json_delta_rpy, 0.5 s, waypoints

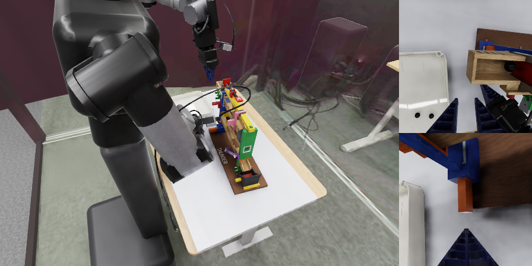R 287 89 37, 61 34 -71, -11 -86 -51, 0. L 363 182 246, 15 -19 -97, -2 -98 19, 23. Camera -19 -605 821, 26 64 -72, 92 -38 0

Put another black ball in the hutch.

{"right": {"position": {"x": 0.2, "y": -0.2, "z": 0.0}}, "left": {"position": {"x": -111.0, "y": 100.9, "z": -122.1}, "rotation": {"roll": 7.0, "pitch": 7.3, "yaw": 20.3}}}
